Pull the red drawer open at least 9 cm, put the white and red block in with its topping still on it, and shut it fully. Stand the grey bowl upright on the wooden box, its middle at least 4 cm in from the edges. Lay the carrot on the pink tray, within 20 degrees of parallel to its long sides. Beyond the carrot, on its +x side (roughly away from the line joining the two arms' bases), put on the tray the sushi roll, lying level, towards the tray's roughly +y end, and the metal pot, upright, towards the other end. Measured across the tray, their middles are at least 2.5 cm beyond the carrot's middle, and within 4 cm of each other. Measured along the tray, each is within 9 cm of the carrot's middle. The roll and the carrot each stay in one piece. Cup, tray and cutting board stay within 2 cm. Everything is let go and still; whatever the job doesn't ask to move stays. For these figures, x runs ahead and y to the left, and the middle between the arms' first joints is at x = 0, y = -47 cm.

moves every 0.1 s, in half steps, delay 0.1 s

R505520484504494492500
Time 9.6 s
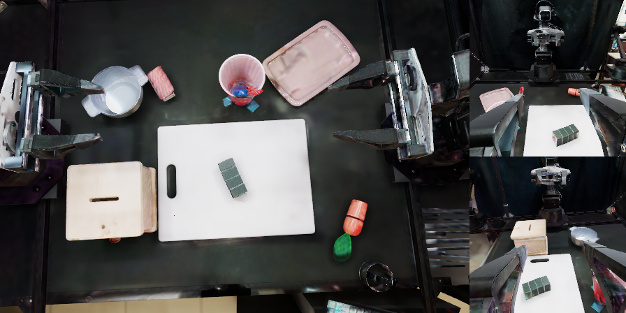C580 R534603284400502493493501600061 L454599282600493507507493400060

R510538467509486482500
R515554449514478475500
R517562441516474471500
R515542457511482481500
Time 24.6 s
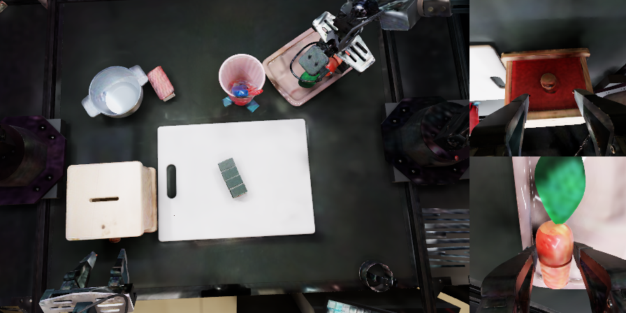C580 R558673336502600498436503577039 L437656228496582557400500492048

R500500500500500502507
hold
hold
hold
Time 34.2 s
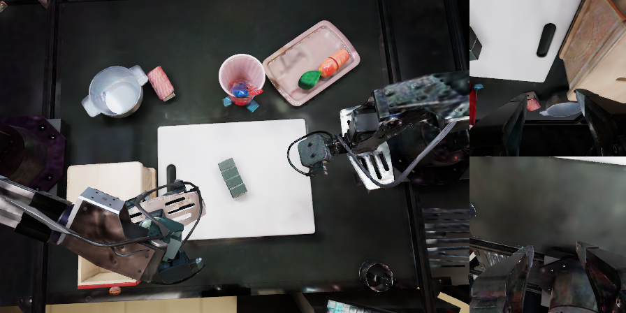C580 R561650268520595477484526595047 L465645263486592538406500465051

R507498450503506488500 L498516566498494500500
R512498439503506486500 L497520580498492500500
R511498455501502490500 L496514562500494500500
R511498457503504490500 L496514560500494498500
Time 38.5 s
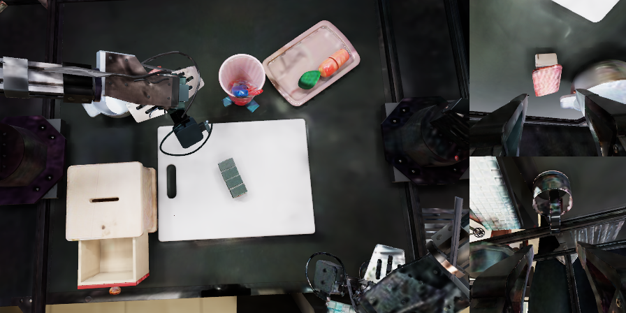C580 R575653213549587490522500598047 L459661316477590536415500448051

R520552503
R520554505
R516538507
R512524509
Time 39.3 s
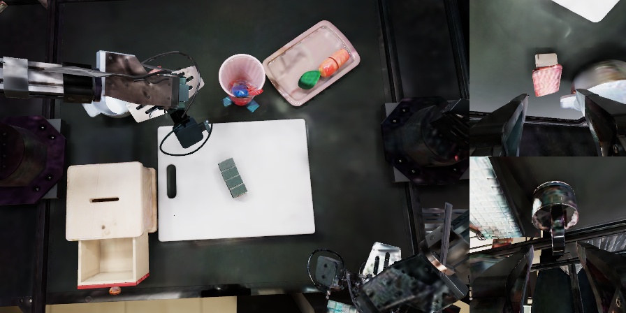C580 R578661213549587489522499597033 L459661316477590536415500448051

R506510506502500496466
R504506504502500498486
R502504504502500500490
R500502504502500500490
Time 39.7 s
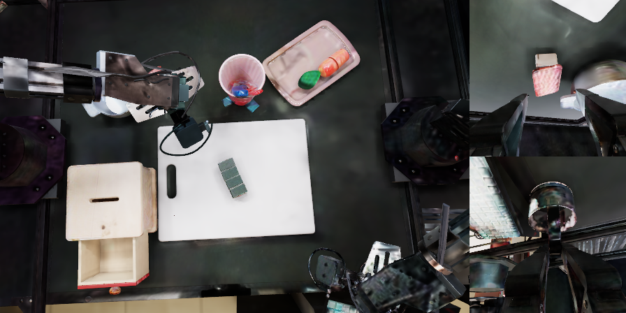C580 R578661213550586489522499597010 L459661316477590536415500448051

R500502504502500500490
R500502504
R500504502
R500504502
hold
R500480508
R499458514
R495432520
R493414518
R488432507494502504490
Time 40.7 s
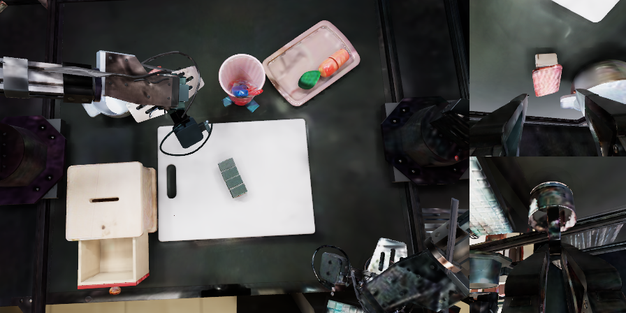C580 R580655217552585493520495598010 L459661316477590536415500448051

R484458497494504504490
R484476493494504504490
R484480491494504504490
R486480491494504504490
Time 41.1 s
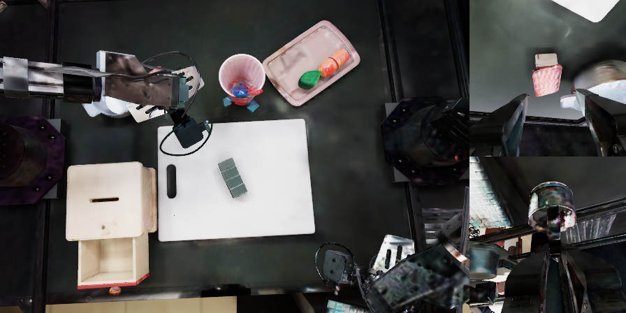C580 R580652218552585493520496598010 L459661316477590536415500448051

R486480491494504504490
R488484493496502504490
R492492496
R498496498
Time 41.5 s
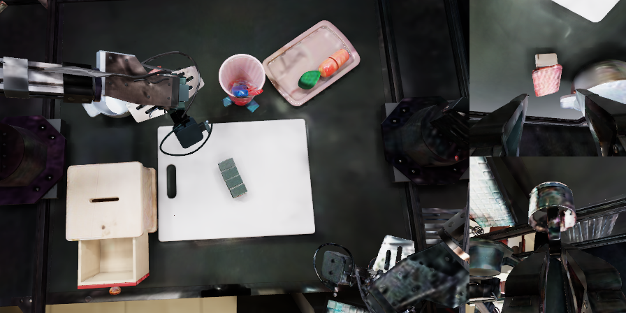C580 R578650217550586490522498598010 L459661316477590536415500448051

hold
hold
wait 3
R492494528
R481490557500502500490
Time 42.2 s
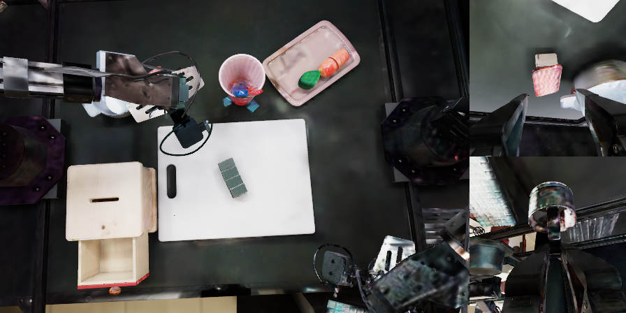C580 R578649217550586490522499598010 L459661316477590536415500448051

R481492557
R484496567
R490496574502500498490
R487494579
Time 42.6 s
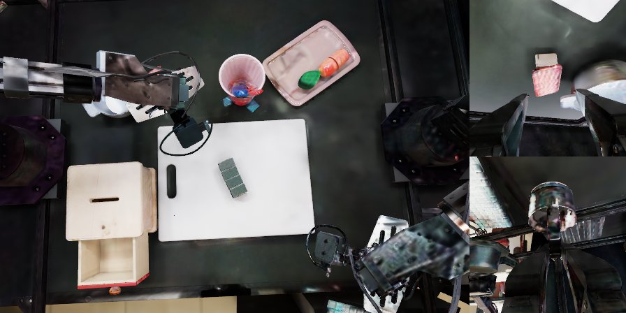C580 R574646228549587488523500597010 L459661316477590536415500448051

R487494583502504496490
R487494583
R492496574
R492496576504502496490
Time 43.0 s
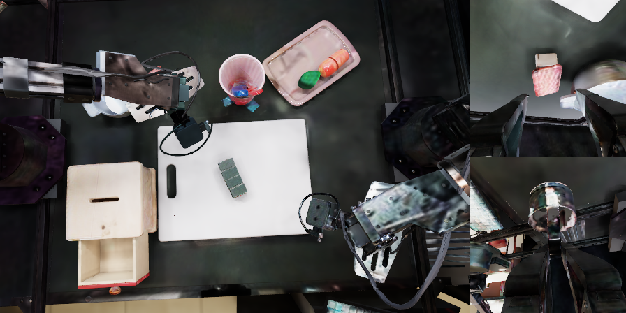C580 R570643241548587487526500597010 L459661316477590536415500448051

R491496578
R494498568
R492498570502502496490
R492496574
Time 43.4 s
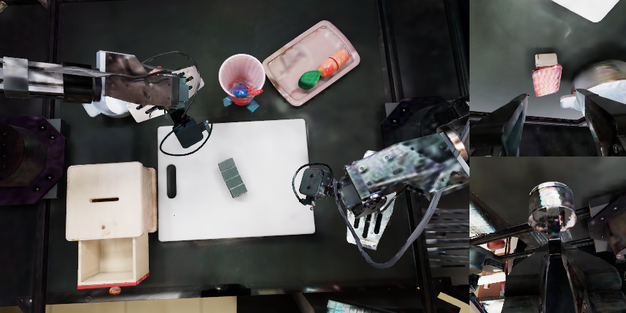C580 R567641252548587487527500596010 L459661316477590536415500448051

R494498562502502496490
R494498566502504494490
R492498572500502494490
R494500560
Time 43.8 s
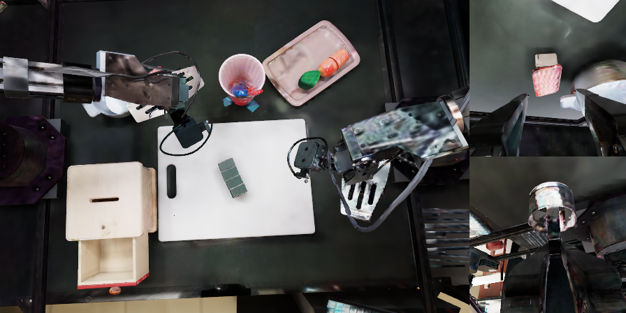C580 R565639263548587486529500596010 L459661316477590536415500448051

R492498564
R490496568500500496490
R489496557
R484496563502504498490
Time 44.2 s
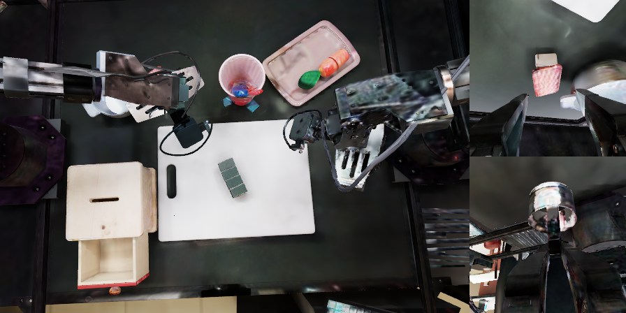C580 R563638275549586484531500595010 L459661316477590536415500448051

R484496569
R487498559
R486500565500504496490
R484500569
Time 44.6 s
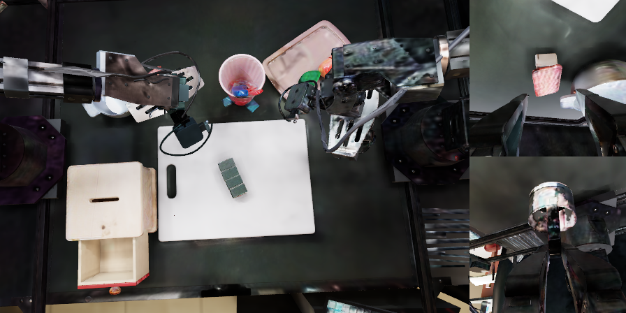C580 R561636285547587484532500595010 L459661316477590536415500448051

R486502565
R486504569500504496490
R486506573
R486508571
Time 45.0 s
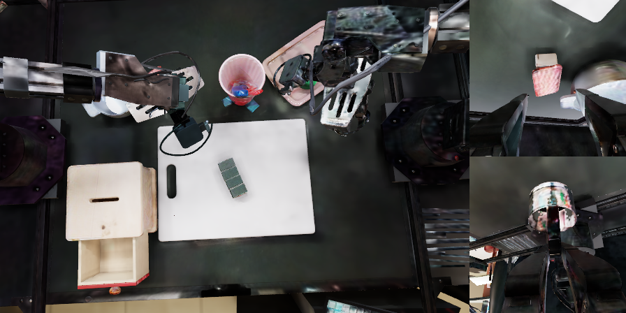C580 R558635297547587483534500594010 L459661316477590536415500448051

R486508573498502496490
R487512577498502494490
R487512579
R489516582500504496490
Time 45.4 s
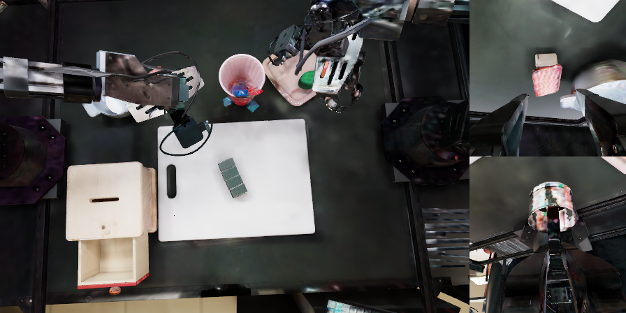C580 R556636310547586482536500593010 L459661316477590536415500448051

R491518582
R491520586
R494516560
R497522558498502496490
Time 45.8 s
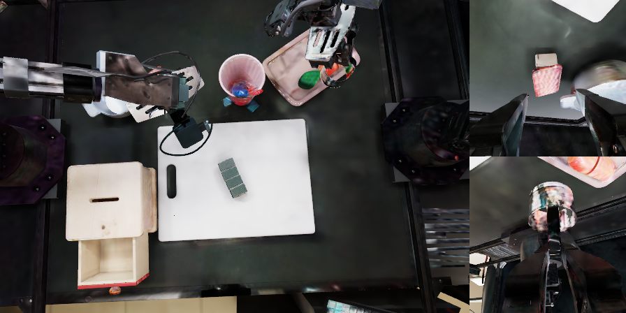C580 R554638323547586481538500593010 L459661316477590536415500448051

R494528564
R497532580498502498490
R498526560
R501528558
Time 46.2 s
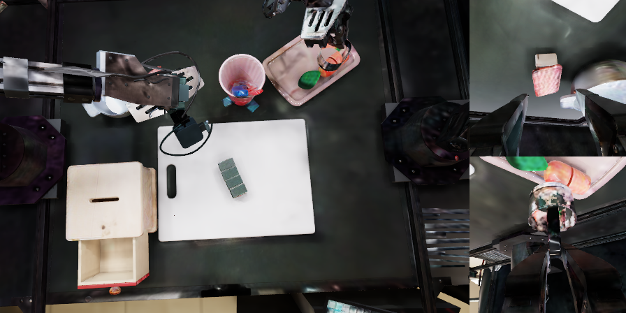C580 R554641334547586479539501592010 L459661316477590536415500448051

R500536562500500498490
R504544574498502498490
R505532556
R505536546
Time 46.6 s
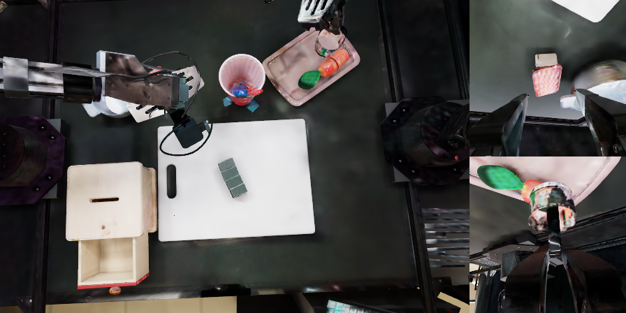C580 R554646344546586478541501591010 L459661316477590536415500448051

R504542540500500498490
R504544538
R506532528
R505530514
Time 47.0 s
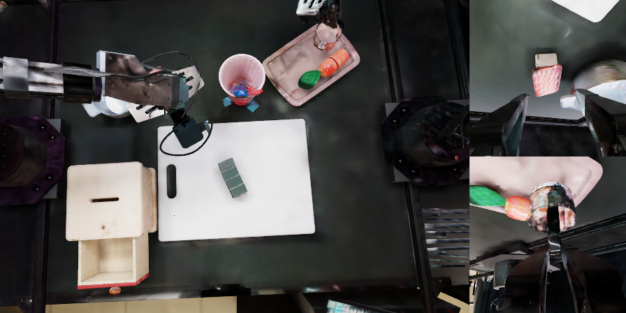C580 R555652350546586479542500591010 L459661316477590536415500448051

R502530504
R500534500
R504532498
R506528494496498496490
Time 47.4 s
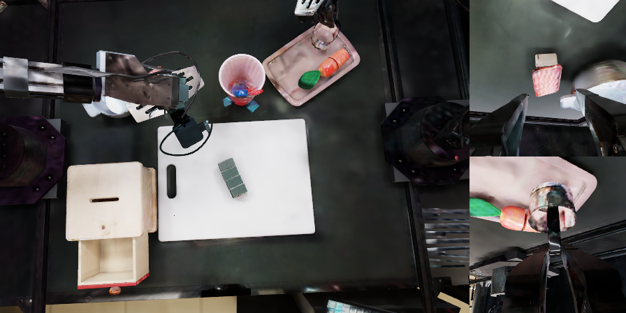C580 R554655352545587480541500591010 L459661316477590536415500448051

R508526494496498496490
R508528494496498496490
R508530494496498496490
R508526494496500496490
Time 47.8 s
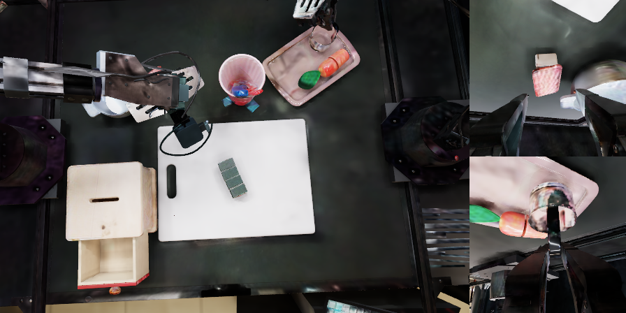C580 R554658352545587480541500591010 L459661316477590536415500448051

R508520494496498496490
R510516493496498496490
R510514493496500496490
R510512493496500496490
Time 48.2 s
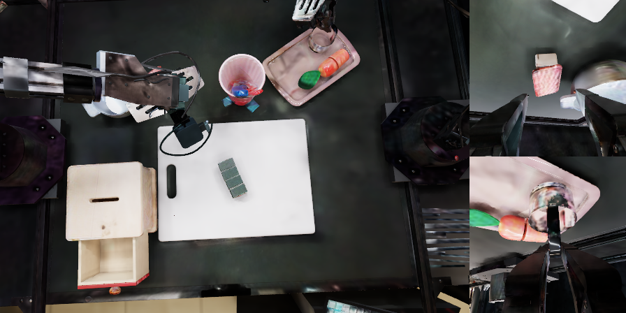C580 R554659352545587480541500591010 L459661316477590536415500448051

R508512494
R508512494
R506510496
R504506498
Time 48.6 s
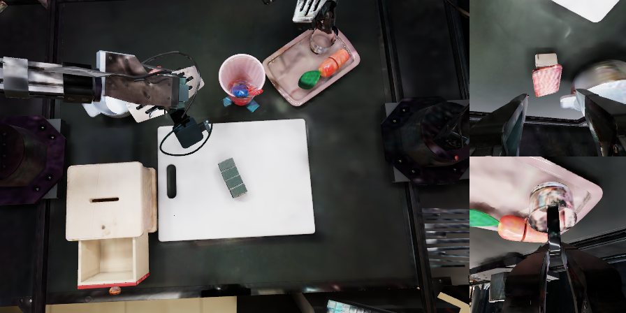C580 R555660351546586478541501591010 L459661316477590536415500448051

hold
hold
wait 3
R502500500500500500526
R500500500500500500526
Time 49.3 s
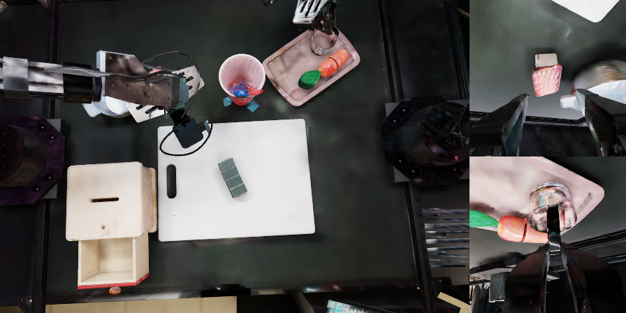C580 R555660351547586478541501591015 L459661316477590536415500448051

R500500500500500500520
hold
hold
hold
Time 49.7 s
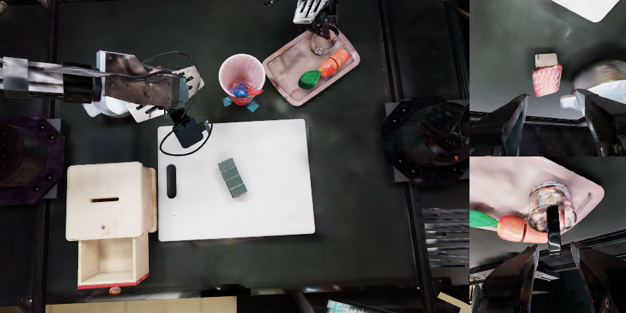C580 R555660351547586478541501591035 L459661316477590536415500448051

hold
R496478502 L497520510500504500500
R490458503 L493542518500506500500
R481434509 L487554521
R473420512 L485554523
R471412512 L485550523
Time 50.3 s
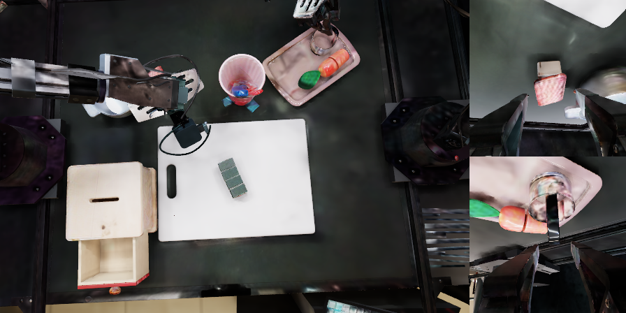C580 R554653352549584476542502591035 L458668318479591537413500451051

R471408510504498504500 L485548521
R478432507504496506500 L487532515
R484458503504496506500 L491516510
R486476501504496506500 L492508506
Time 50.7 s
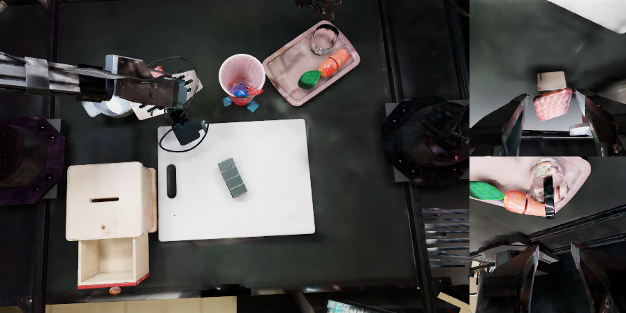C580 R552645353549584476542502591035 L457673320479591537413500451051

R488480501506498506500 L492506502
R488482501506498506500 L496504504500500500494
R488482501506498506500 L498502502500500500494
R490486501 L498502502500500500488
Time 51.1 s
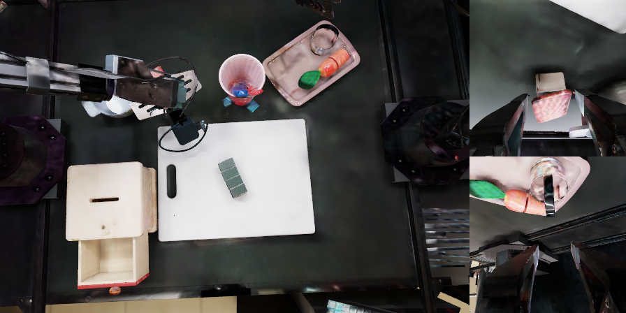C580 R551643353548585477542501591035 L456674321479591537413500451046

R494490502 L498500500500500500488
R498494500 L500500500500500500488
L500500500500500500488
L500500500500500500488
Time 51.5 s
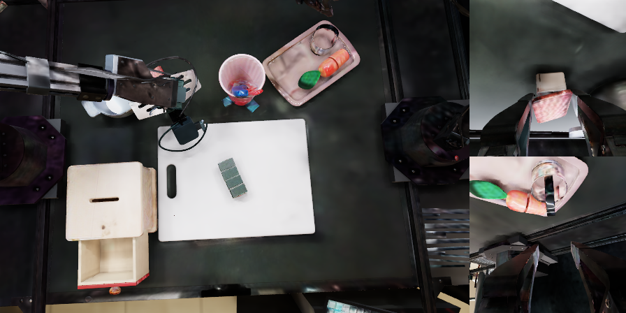C580 R551642353547586478541501591035 L456674321479591537413500451036

L500500500500500500494
L500500500500500500494
L500500500500500500494
L500500500500500500504
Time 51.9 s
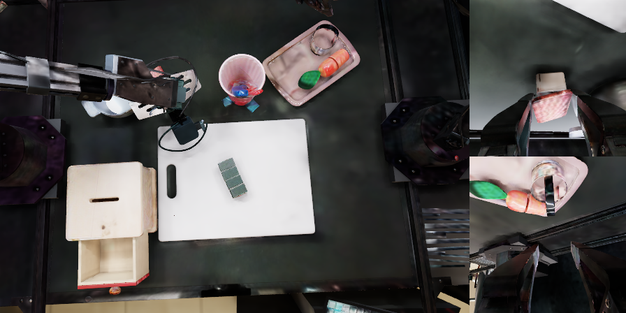C580 R551642353547586478541501591035 L456674321479591537413500451036

L510482507
L519462511
L531446518
L533442518
L531446516
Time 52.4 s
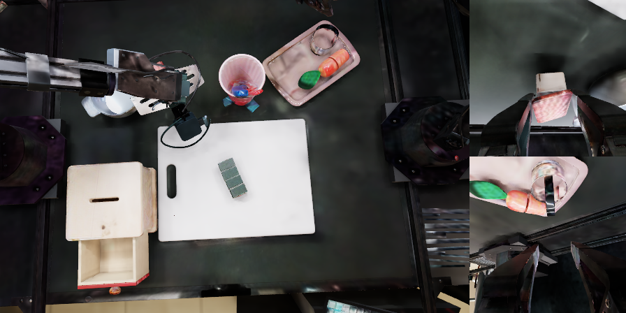C580 R551642353547586478541501591035 L459669323477590537413498451036

L523458511
L523462509
L521462509
L521462509
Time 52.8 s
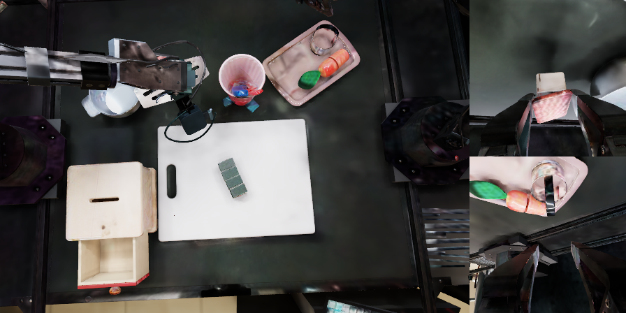C580 R551642353547586478541501591035 L461664324477590537413498451036

L519464509
L520466507
L520466507
L520468507
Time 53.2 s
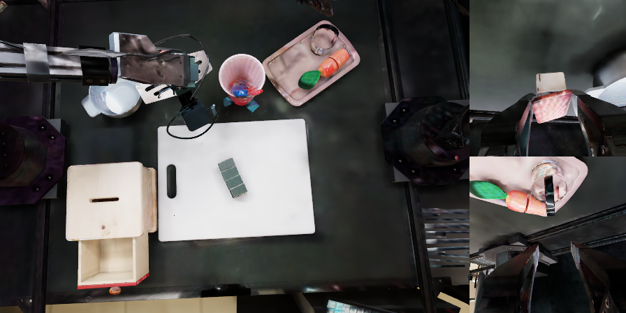C580 R551642353547586478541501591035 L463661325477590536413498450036

L518468507
L514476505
L512480503
L510482503
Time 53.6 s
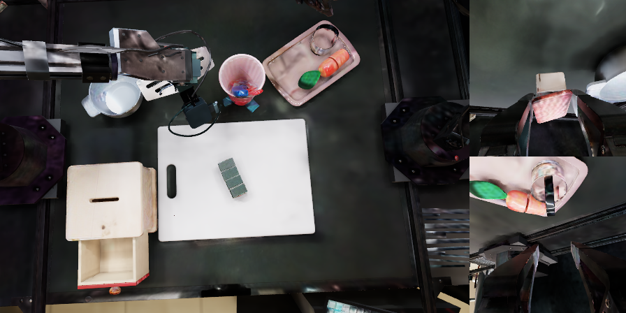C580 R551642353547586478541501591035 L463660326477590537413498450036

L510484503
L510484503
L510482503
L508484500
L506488500
L504492500
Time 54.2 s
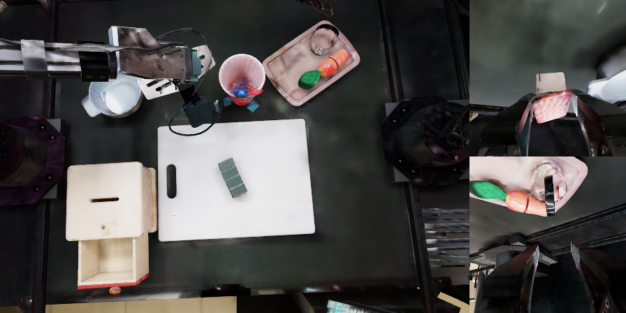C580 R551642353547586478541501591035 L464658326478590537413499451036

L502496500
hold
hold
hold
